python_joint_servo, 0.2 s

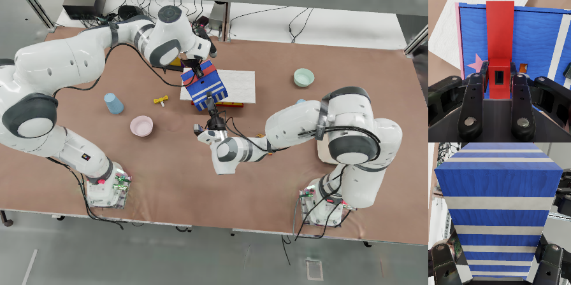R joints 74 18 9 -128 -113 93 46, 314 44 306, 96 26 11, -16 20 97, 70. L joints -27 -10 -22 -122 -2 129 11, 384 104 366, 20 -18 -96, -83 -55 -7, 24. Camera -292 -4 1190, 40 2 -92, 8 -100 2
right.servo_j([1.285, 0.312, 0.159, -2.240, -1.980, 1.630, 0.808])
right.gripper.move(0.070)
left.servo_j([-0.471, -0.180, -0.384, -2.132, -0.037, 2.252, 0.189])
left.gripper.move(0.024)

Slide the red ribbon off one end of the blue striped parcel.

right.servo_j([1.286, 0.312, 0.157, -2.237, -1.977, 1.624, 0.810])
right.gripper.move(0.030)
left.servo_j([-0.472, -0.195, -0.392, -2.168, -0.012, 2.279, 0.189])
left.gripper.move(0.000)
